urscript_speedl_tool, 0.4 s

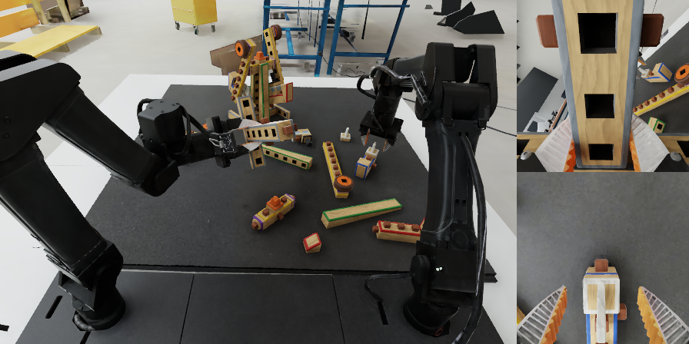R 365 482 714, 14 97 20, 83 -1 -56, 56. L -7 318 507, 91 -1 42, 22 86 -47, 31. Camera 557, 0 64 77, 100 -1 0

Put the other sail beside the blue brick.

speedl(in_tool([0.073, -0.108, 0.003, 0.18, 0.30, -0.39]), a=5) # right
rq_move(97) # right
speedl(in_tool([0.000, 0.000, 0.000, 0.00, 0.00, 0.00]), a=5) # left
rq_move(200) # left
